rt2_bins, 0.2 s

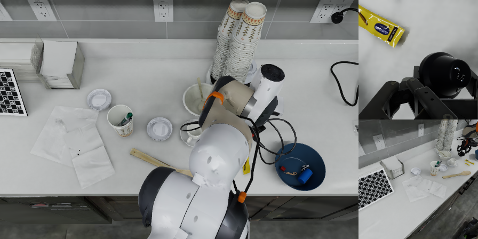R 618 -323 44, -2 4 -100, 82 58 1, 58. Camera 122 -73 1075, 46 -1 -89, 0 -100 1

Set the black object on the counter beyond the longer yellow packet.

0 128 128 124 128 128 128 200
